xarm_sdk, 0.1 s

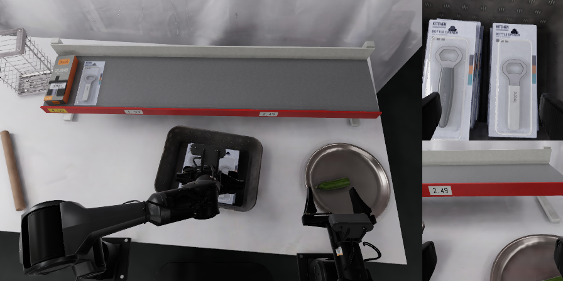R 184 -282 179, 98 7 -20, 7 -100 1, 98. L 217 18 152, 48 -3 -88, -6 -100 0, 83. Camera 1 -5 881, 40 4 -92, 7 -100 -1
right.set_servo_cartesian([183.7, -281.8, 179.4, 178.1, -78.3, 5.8])
right.set_gripper_position(850)
left.set_servo_cartesian([217.4, 18.4, 151.9, 179.7, -28.7, -3.5])
left.set_gripper_position(719)

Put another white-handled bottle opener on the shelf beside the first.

right.set_servo_cartesian([183.7, -281.8, 179.4, 178.0, -78.3, 5.9])
left.set_servo_cartesian([210.4, 3.2, 147.2, 180.1, -29.1, -3.3])
left.set_gripper_position(730)
